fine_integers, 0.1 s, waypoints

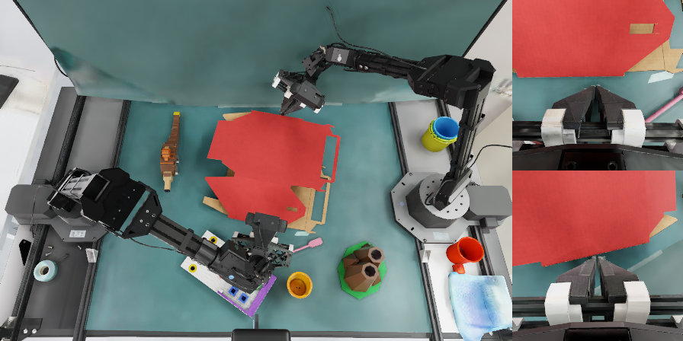R 270 -72 80, -25 49 -84, 32 86 40, 0. L -79 -18 14, 66 -15 -74, -23 -97 -1, 0. Camera -304 -1 906, 42 1 -91, 0 -100 -1
26995,-7227,8003,-3648,-27055,-6695,0,-7939,-1759,1389,28381,-3374,11106,0

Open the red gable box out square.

26397,-7426,6488,-3804,-27041,-6527,0,-6925,-1708,822,28531,-3208,10956,0
